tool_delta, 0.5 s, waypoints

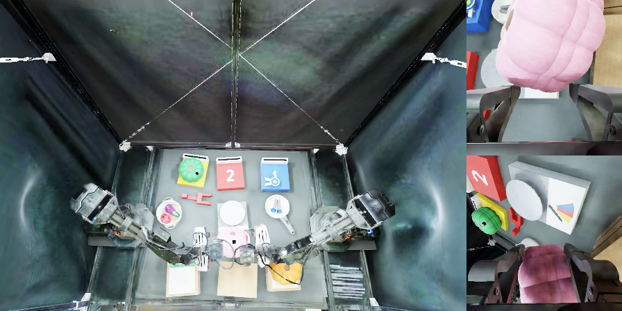R 69 1062 156, -56 74 38, 10 51 -85, 52. L -53 1055 133, 59 76 26, 10 25 -96, 53. Camera 1244, 1 90 44, 100 -1 0

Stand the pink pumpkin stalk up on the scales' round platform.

R509435530524491485499 L492437530528501513498
